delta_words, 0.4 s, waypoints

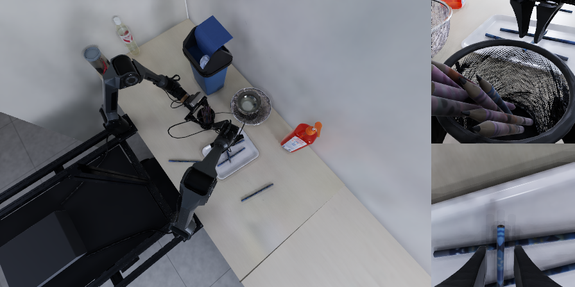R 53 867 226, 0 100 -1, 96 0 27, 25. L -56 844 372, 72 41 -56, -61 0 -79, 86. Camera 911, 0 97 26, 100 0 0

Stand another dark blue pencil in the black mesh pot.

R left 1 down 23 tipaway 0 close 11 L tipaway 0 close 16
